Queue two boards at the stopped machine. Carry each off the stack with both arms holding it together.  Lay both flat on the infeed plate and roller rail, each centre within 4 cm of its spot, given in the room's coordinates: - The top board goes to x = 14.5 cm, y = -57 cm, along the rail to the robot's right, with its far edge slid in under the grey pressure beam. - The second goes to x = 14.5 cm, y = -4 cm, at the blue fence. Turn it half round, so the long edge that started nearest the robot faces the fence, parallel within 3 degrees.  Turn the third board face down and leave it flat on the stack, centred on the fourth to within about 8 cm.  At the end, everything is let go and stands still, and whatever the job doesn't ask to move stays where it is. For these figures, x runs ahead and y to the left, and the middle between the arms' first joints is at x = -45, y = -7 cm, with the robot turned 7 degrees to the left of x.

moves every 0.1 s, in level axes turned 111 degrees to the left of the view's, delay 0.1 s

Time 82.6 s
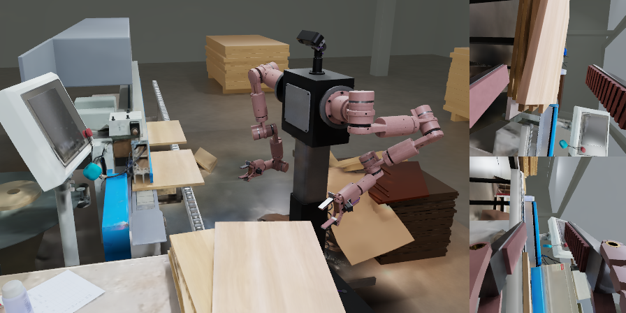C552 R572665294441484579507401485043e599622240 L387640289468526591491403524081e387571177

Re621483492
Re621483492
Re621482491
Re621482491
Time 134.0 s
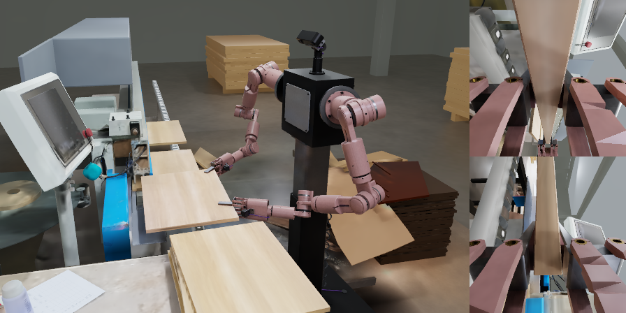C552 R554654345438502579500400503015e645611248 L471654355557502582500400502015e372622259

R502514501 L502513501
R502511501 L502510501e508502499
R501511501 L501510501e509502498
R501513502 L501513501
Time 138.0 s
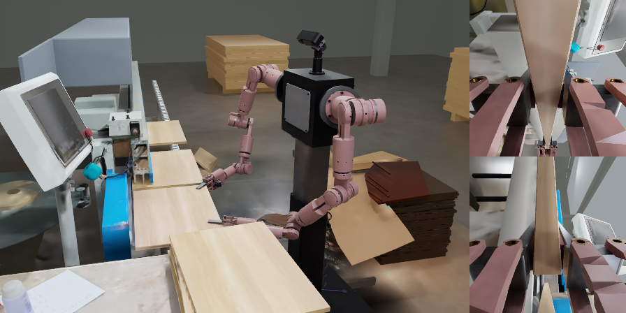C552 R557674355439501579500400501015e629618263 L473674366557500582500400500015e393623271

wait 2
R501501500499501501530 L500501500500501500530
R501501500499501501530 L500501500500501500530
R500500500500500500525 L500501500499500499525
R500500500500500500507 L500500499499500499508
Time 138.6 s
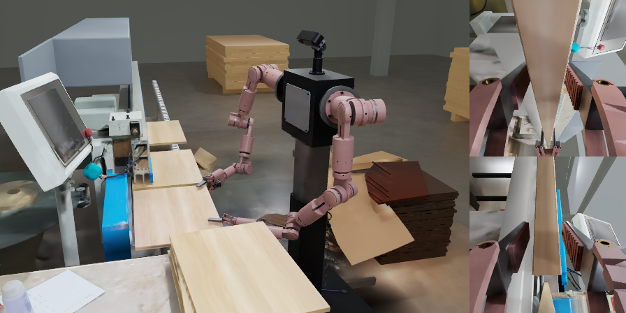C552 R557674355439501579499400501040e628618263 L473674366557500582501400500040e393623272

hold
hold
hold
R504499495 L497500495
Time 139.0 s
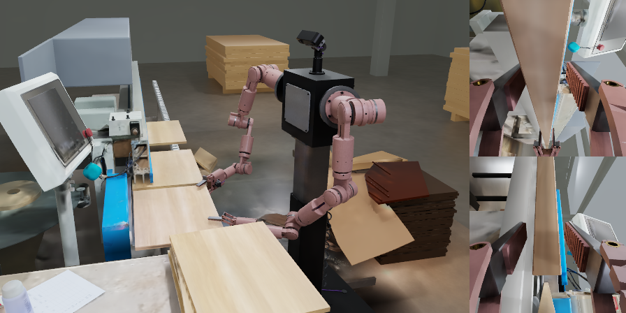C552 R557674355439501579499400500043e629618263 L473673366557500582500400500043e393623271

R508499490498500499500 L494499490499500501500
R509500489497500498500 L492499488498500502500
R509500489 L490499488497500501500
R509500489499500499500 L490499488497500501500
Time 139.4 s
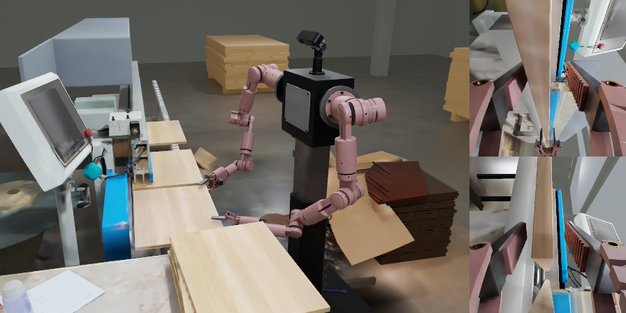C552 R559674351439504579498400503043e634616260 L471673363557502582501400502043e387624267

R506500493 L494500492
R506500492498500498500 L494500492499499501500
R507499490 L493499490498500502500
R510499489498500499500 L491499488497500501500
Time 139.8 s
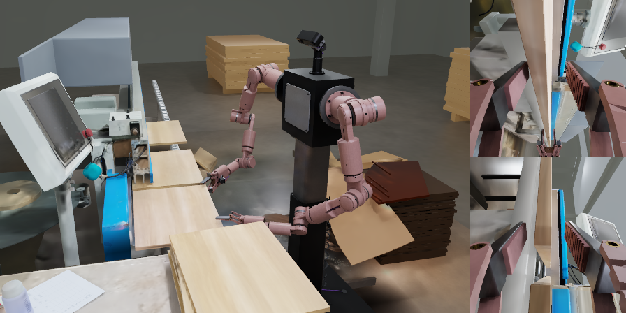C552 R562673347439506579496400505043e639615256 L468672359557505582503400504043e382624261

R509500489498500498500 L491498488498500501500
R509500489498500498500 L492499487498500502500
R506500492 L494500492
R505497493499500499500 L495496494497500501508
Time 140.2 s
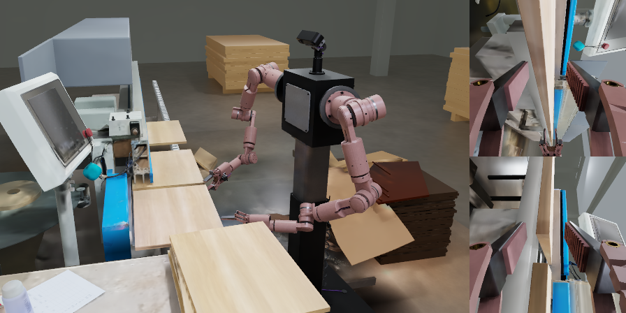C552 R565673343439510579494400508043e644612253 L465672354557509582506400507043e376623254

R507495491 L495491492495500503508
R509495490498500499500 L493490491495500503506
R508495490 L493490492495499502500
R505497494 L495494495497499501500
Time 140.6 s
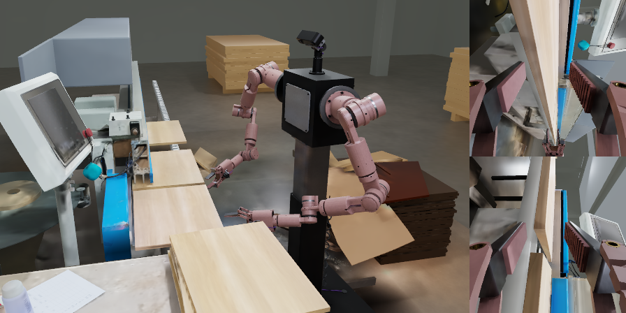C552 R568671339439512578493401510043e649609250 L463668351557517581510401513050e375622244

R504495496499500499516 L497492499497499501511
R505491494498500499516 L500488500495500503511
R506490493499500499510 L497485501494499503508e601488446
R505491493 L493487501494497503500e581485469
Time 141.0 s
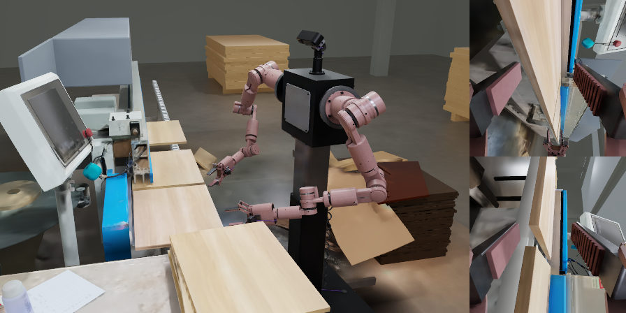C552 R570668337439514578492401511058e653606247 L464664350557523579514403518060e391621229

R505490494499500499511 L495488501495498503511
R505489494498500499511 L498486500495499503511
R505488494499500499508 L498486501495499503508
R505489494 L498487501495499503500e526491501
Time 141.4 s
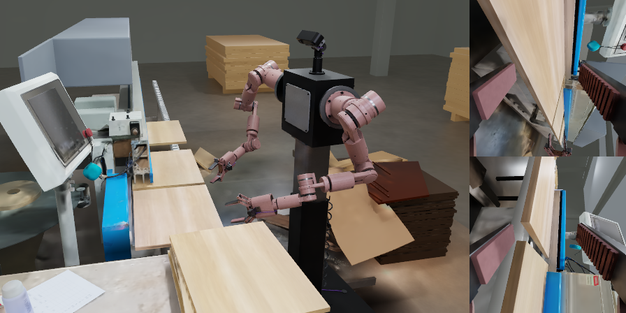C552 R572664334440516578490401513068e657602244 L463659350554532577519405526069e416616222

R505490494499500500512 L498486501495500503511e508498500
R504489494499500499512e511488500 L500485500495500504511
R505488494499500499509 L500485500496500504508
R504489495 L501486500496500503500e498503504
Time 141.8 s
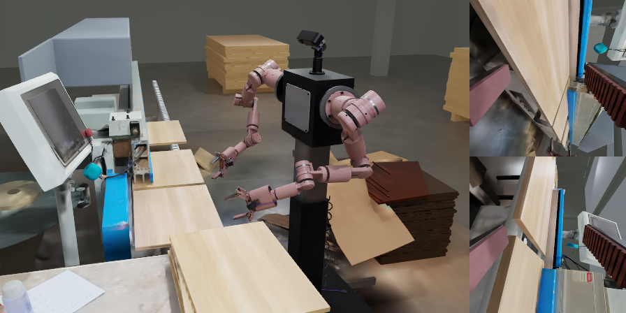C552 R574659332440517578489402514079e661597243 L462654350552542575523409534079e422614222

R503495497 L500492500498500502500
L499498500
hold
hold
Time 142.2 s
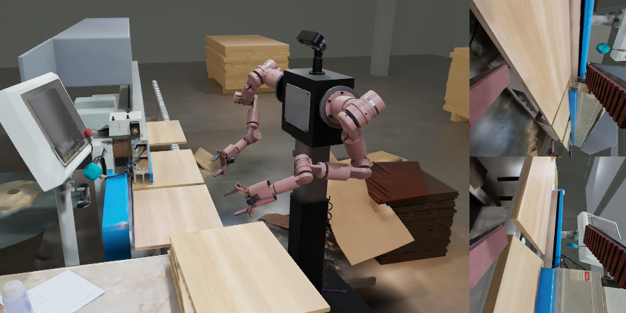C552 R575657331440518578489402514079e663595243 L462651350551545574525411537080e422615223

L501499501500501501500e497502502
L506496504502504502500e493505506
L513492508506507503500e487509512
L519489511508509504500e480513518
L523486514510512506500e474516526
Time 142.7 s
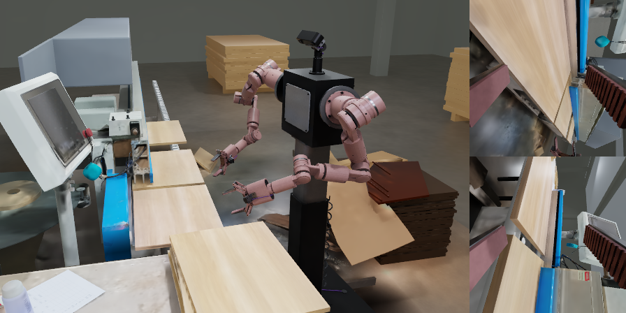C552 R575657331440518578489402514079e663595243 L466649352554543572531410531080e417618227

L524484518512515509500e470517535
L523485521514516511500e466516544
L519484524515515512500e462512550
L513484530517515516500e458507559
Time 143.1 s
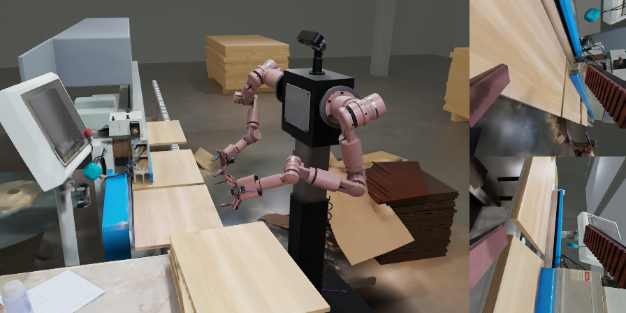C552 R575657331440518578489402514079e663595243 L475643360564539567547412506080e404623243

L505484536518514518500e458499565
L496482544519513520500e456489572
L484479553519510521500e457479573
L472472563520508523500e456467575
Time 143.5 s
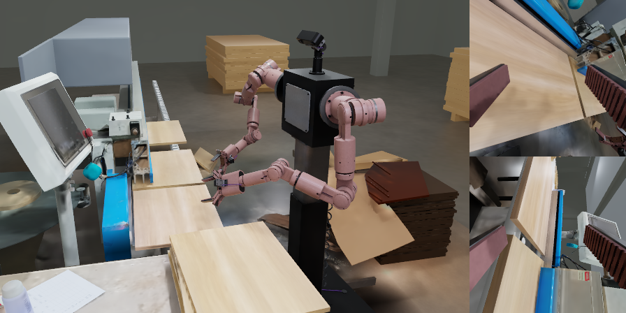C552 R575657331440518578489402514079e663595243 L476637376566540564567431473080e386621270

L459461572520505524500e457455572
L447448578521501523500e459445565
L435434581521497523500e460436556
L425422579520494522500e462430546
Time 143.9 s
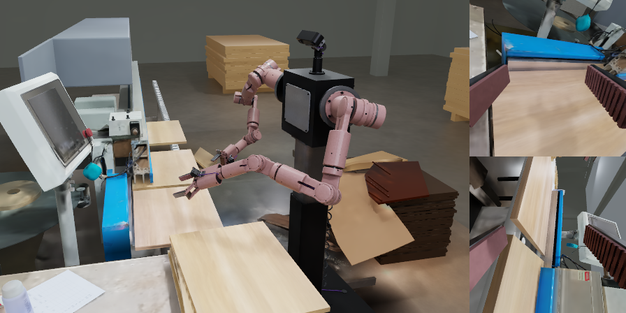C552 R575657331440518578489402514079e663595243 L457620407555541573583469454080e368602298

L418407573520491520500e464427534
L412397564520489517500e467427522
L410391552519488515500e469429511
L413392537517487513500e474435503
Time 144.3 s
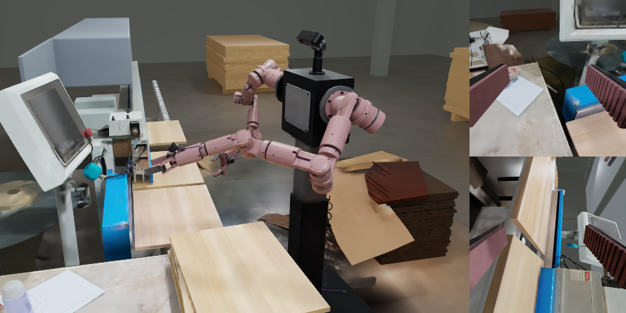C552 R575657331440518578489402514079e663595243 L422581436533530589593506463080e354572312

L417395523515487510500e477442495
L420400513513488508500e480448490
L433415504511490506500e484459488
L443429498510491504500e487468488
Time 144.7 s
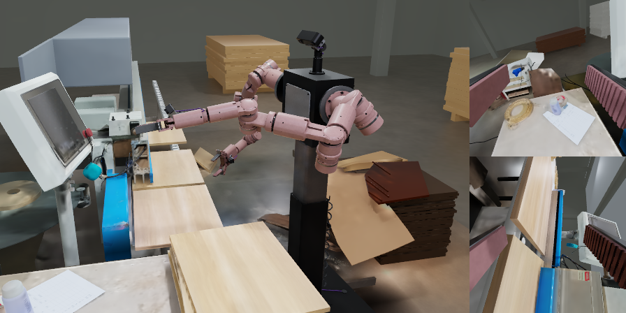C552 R575657331440518578489402514079e663595243 L387538445513514598595525484080e344549310

L459449495507493502500e490478490
L476471496504496501500e495487494
L491489498e498495498
hold
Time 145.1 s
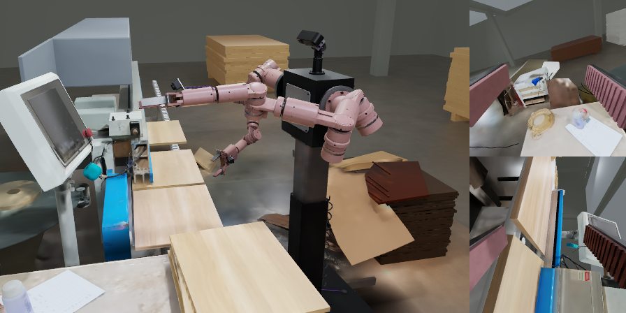C552 R575657331440518578489402514079e663595243 L372519444504505600596529495080e340540307

hold
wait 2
L496512505497498499500e503504504
L484549515490495497500e510517511
L474599522481492494500e518535517
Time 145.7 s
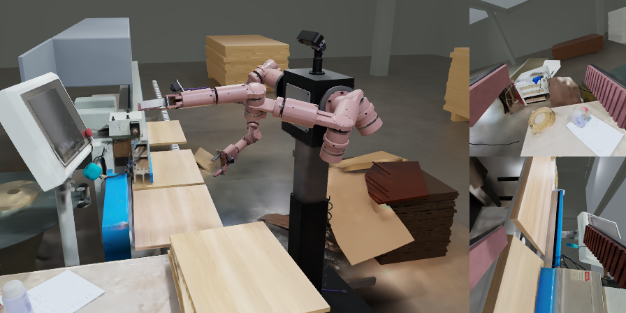C552 R575657331440518578489402514079e663595243 L370524446502509600596528496080e342543308

L473652517471490491500e527550520
L485691497463491489500e533559517
L498618492477496493500e521536508
L509620475477498492500e521536504
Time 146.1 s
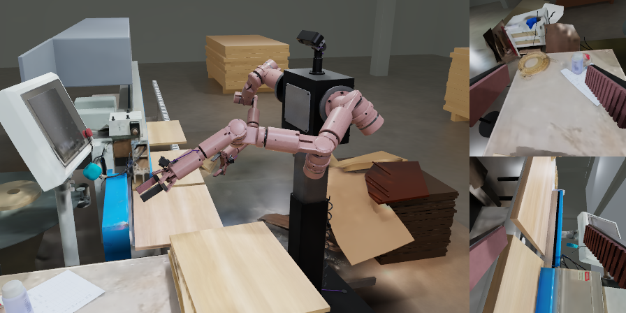C552 R575657331440518578489402514080e663595243 L361586449493549587599516499080e352561315

L519661451467498489500e529547501
L518610462477499493500e520531500
L520575465484501494500e515522498
L519568465485501494500e513521497
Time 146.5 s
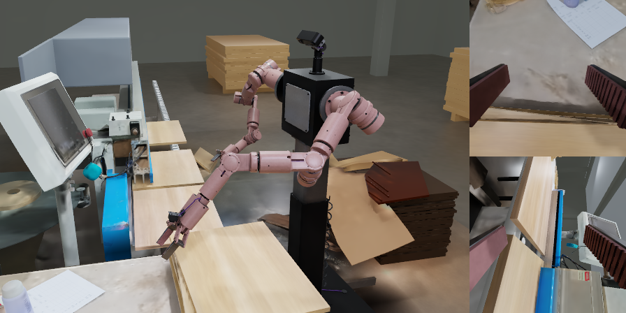C552 R575657331440518578489402514080e663595243 L367634435499576565600504497080e361575315

L511539479492500496500e507512498
L502505497
hold
hold
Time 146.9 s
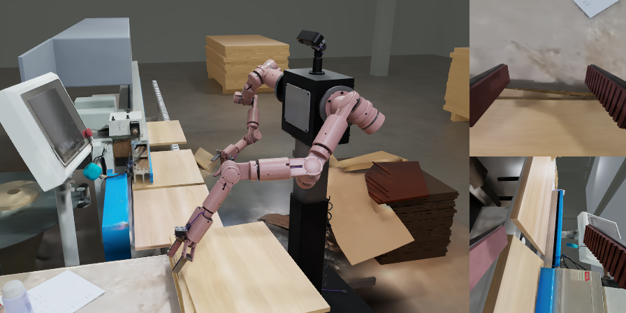C552 R575657331440518578489402514080e663595243 L371647428503582557600499496080e364579315

hold
L500506500
L500512499
L499513499
L499513499
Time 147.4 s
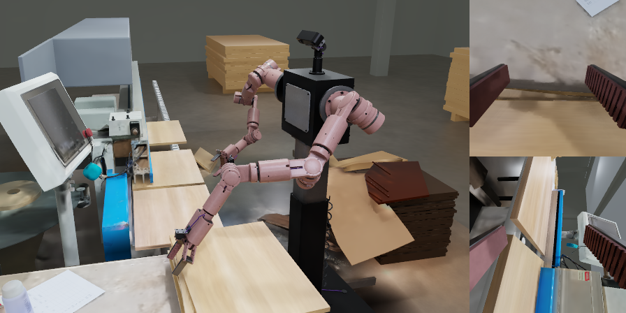C552 R575657331440518578489402514080e663595243 L370649428503582558600499496080e364580315

L499513498
L500512498
L500507493500501501500
L501502488
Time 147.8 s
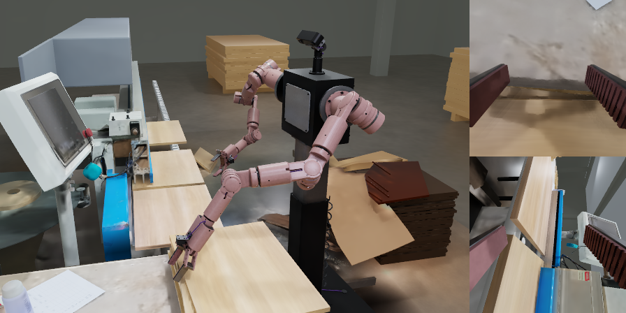C552 R575657331440518578489402514080e663595243 L371654427503582558600499496080e364582314

L500502485
L499501489
L499502489499501500500
L500502487
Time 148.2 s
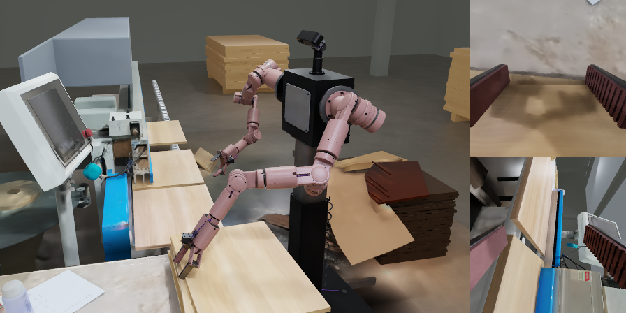C552 R575657331440518578489402514080e663595243 L371654423503581558600500495080e360586309

L500501485500502500500
L500502488
L500503488
L500502486500501500500
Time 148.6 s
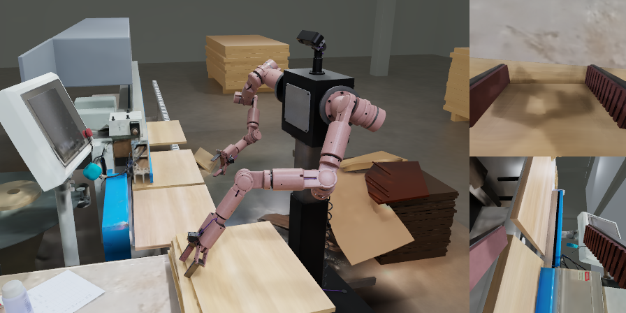C552 R575657331440518578489402514080e663595243 L371653418504581559600500493080e356588305

L500502484499502500500
L500503488
L500502489
L501502486500502500500
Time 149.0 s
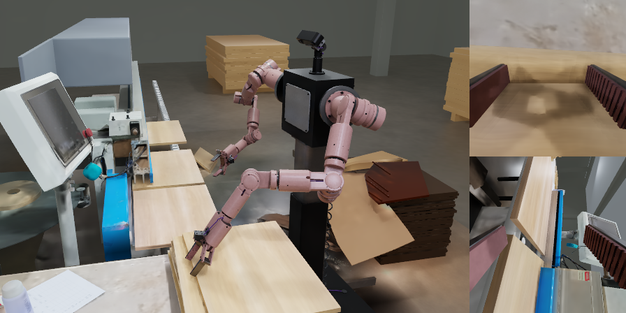C552 R575657331440518578489402514080e663595243 L371653413505581558600500491080e353590301

L501502484
L500502488
L500502488499501501500
L500502486499502500500
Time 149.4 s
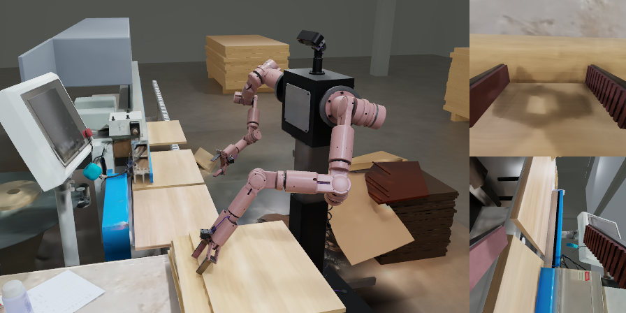C552 R575657331440518578489402514080e663595243 L372653408506581558599500489080e350591296

L500502485
L500502489
L500497496
L499490500
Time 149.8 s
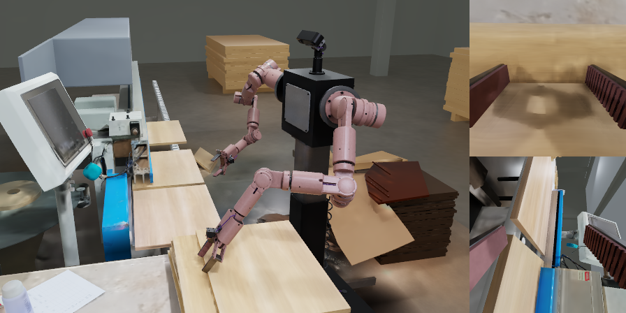C552 R575657331440518578489402514080e663595243 L372653403508581558599500487080e348592293

L500487502
L501486503
L500487503
L500488500
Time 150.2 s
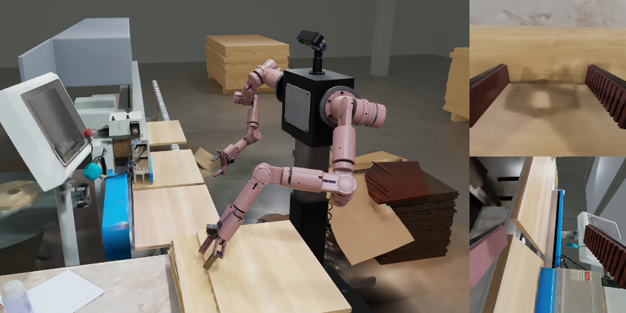C552 R575657331440518578489402514080e663595243 L372650403507582556599500488080e347590294

L500487497
L499486495
L498486495
L499489497
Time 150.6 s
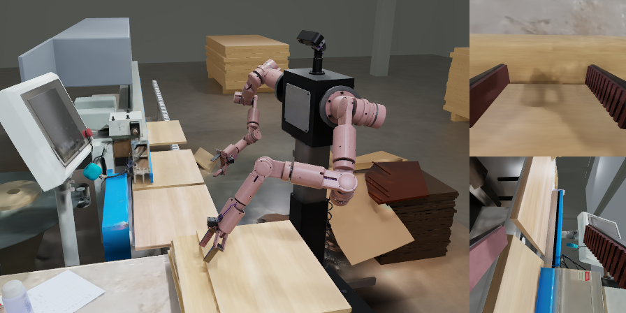C552 R575657331440518578489402514080e663595243 L373644402508582557599500487080e345588294

L500489496
L499488495
L499487495
L499487495
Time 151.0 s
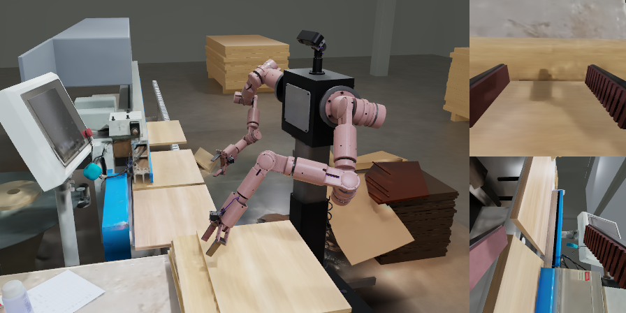C552 R575657331440518578489402514080e663595243 L372639400508582557599500487080e344586294

L499489495
L499494498
hold
hold
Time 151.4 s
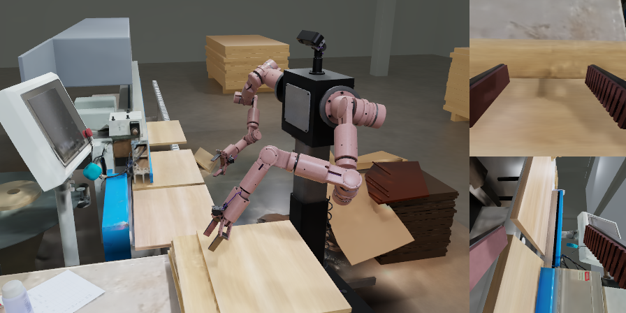C552 R575657331440518578489402514080e663595243 L372635398508582557599500487080e342585293

hold
L501501500501501500500e500502498
L506502501502503499500e500505494
L511504502504506498500e500510490
L514505503507507497500e501515484
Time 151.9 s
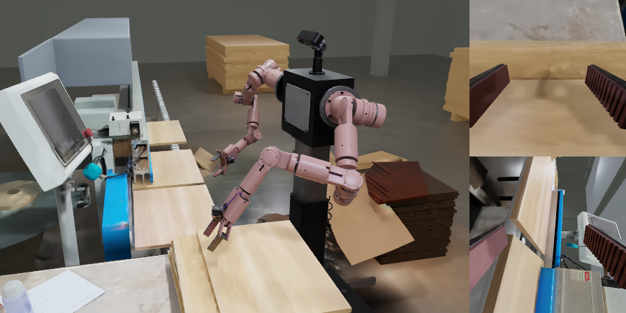C552 R575657331440518578489402514080e663595243 L373635399510581558599499484080e342587292

L515506502509508495500e501520479
L514505501512509495500e502522473
L509502500514508496500e502524468
L502499498516507498500e503524463
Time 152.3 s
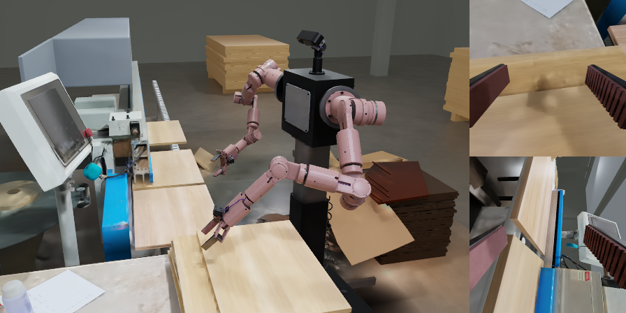C552 R575657331440518578489402514080e663595243 L380636401523569568596497471080e343595282

L493493496519505499500e504523458
L481489491520502501500e505521452
L468485486521499505500e506518448
L456479480522496508500e507514445
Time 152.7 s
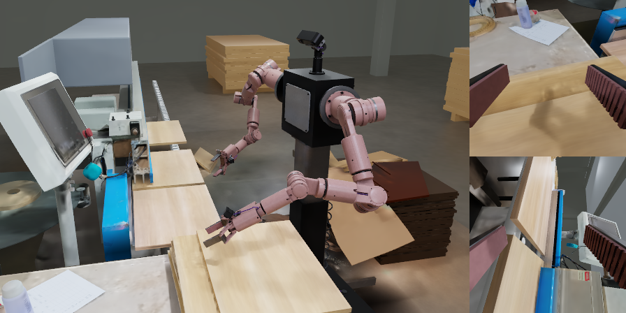C552 R575657331440518578489402514080e663595243 L376631399528546584593508465080e345603264

L445475473522493511500e508509442
L437470465521490515500e509504441
L433467457520489518500e511499441
L431462449519488521500e512494442
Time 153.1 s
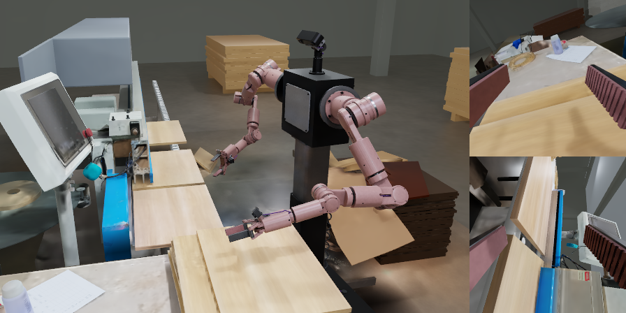C552 R575657331440518578489402514080e663595243 L352618387512519597592536482080e349607241

L434459444516486523500e513490446
L439456440514485524500e515487449
L447454439512486525500e516485454
L456454441510487525500e514483459
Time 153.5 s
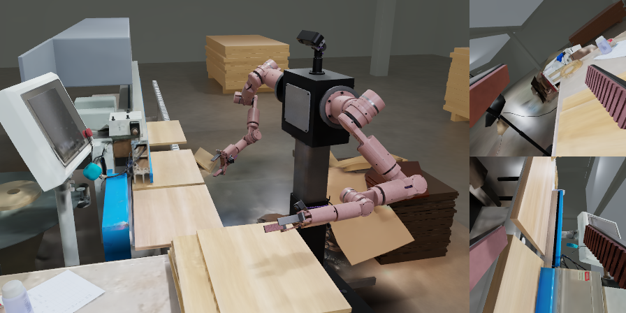C552 R575657331440518578489402514080e663595243 L325599364490494599574566512080e354602219

L465456445508488523500e513482465
L474460453507489519500e512484472
L483467462505491517500e510486477
L490476473502494512500e507489484
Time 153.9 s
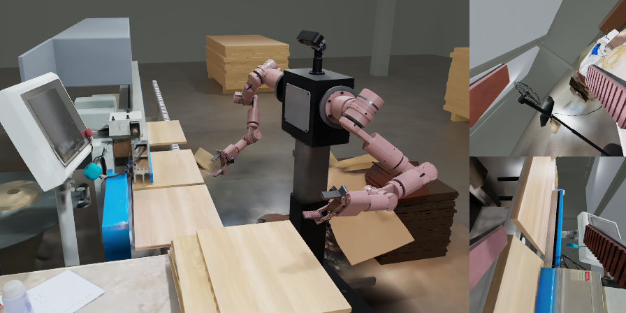C552 R575657331440518578489402514080e663595243 L311581343478476595546583532080e359596205

L494485483501497507500e505493490
L498494493501499503500e502497496
L499499498
L500499500
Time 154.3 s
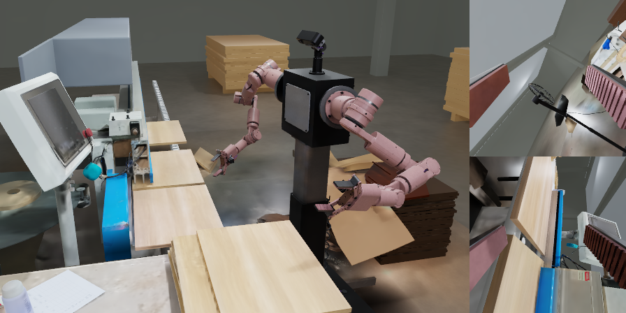C552 R575657331440518578489402514080e663595243 L309575337476472593537586535080e361593202

hold
hold
L503509499497500503500e501497497
L512536497490501508500e500490491
L524570491482504514500e498481485
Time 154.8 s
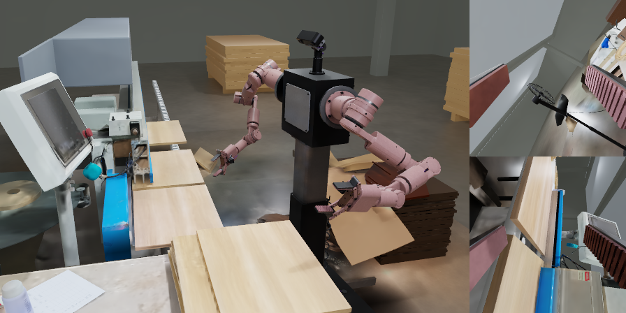C552 R575657331440518578489402514080e663595243 L310579337477475594534589532080e361592200

L539597479476508518500e498474480
L553610463474513518500e498470479
L562605447475516515500e499468480
L567594436477518513500e501469482
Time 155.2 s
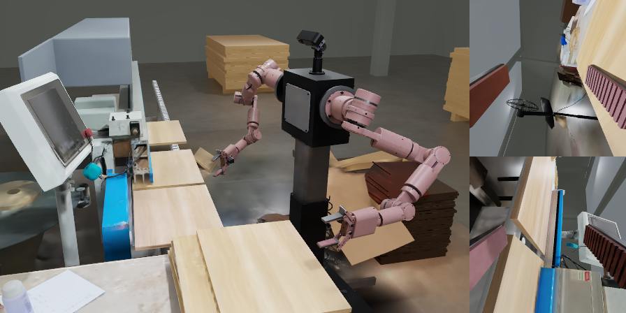C552 R575657331440518578489402514080e663595243 L330619325495504600511599496080e360582193

L559569439483516508500e501475486
L538539459490510503500e501485492
L515515483496503501500e501494497
L502502497
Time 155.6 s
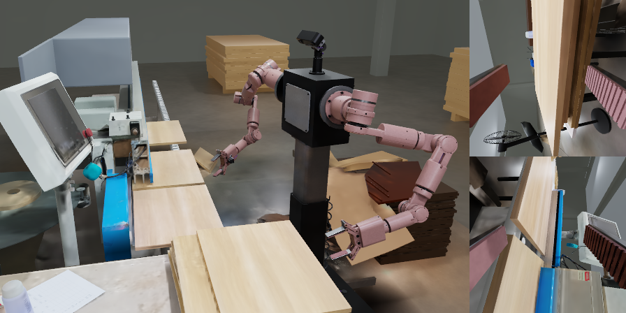C552 R575657331440518578489402514080e663595243 L350644305512525596497597475080e360573188

hold
hold
hold
L500505504503500500491
L501509508505500499491
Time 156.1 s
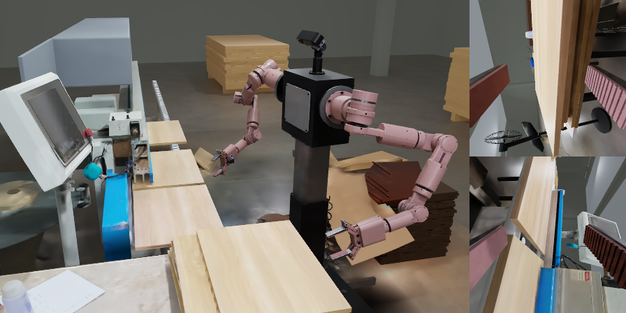C552 R575657331440518578489402514080e663595243 L350645305512525596497597475079e360574188

L502510510506501499493
L501509509506500499500
L501509510506500499490
L502509511506500499490
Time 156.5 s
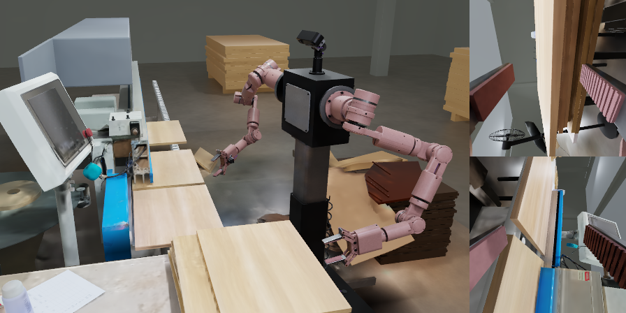C552 R575657331440518578489402514080e663595243 L350649308512517598498599483071e360583193

L502509511506500499492
L502508511506500499500
L501505507503500500500
L501502509502500500490
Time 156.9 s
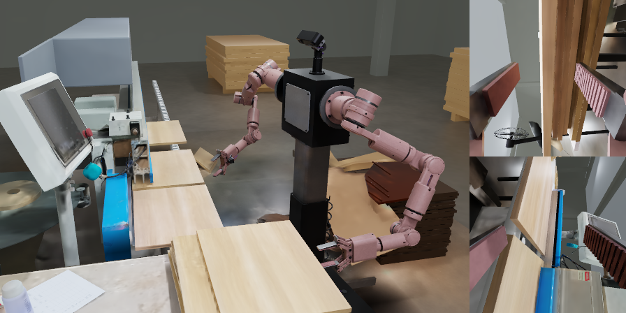C552 R575657331440518578489402514080e663595243 L351653312513509599499600491062e360591198

L502501513503500500490
L503501515503500500493
L502501514503500499500
L502500514
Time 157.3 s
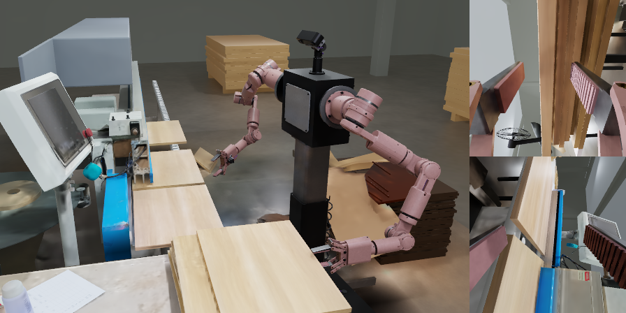C552 R575657331440518578489402514080e663595243 L352653317512505599499600495053e360595202

L502500514502500500492
L502499514503500500492
L502500515502500500494
L502499515502500500500
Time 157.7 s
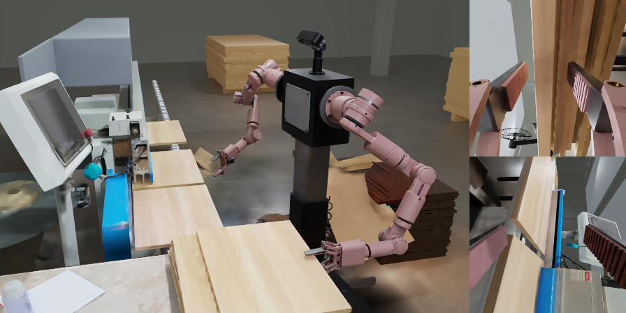C552 R575657331440518578489402514080e663595243 L352654323512502599500600498046e360599206

L502499514
L501500508501500500460
L500499502501500500460
L500499500500500500467
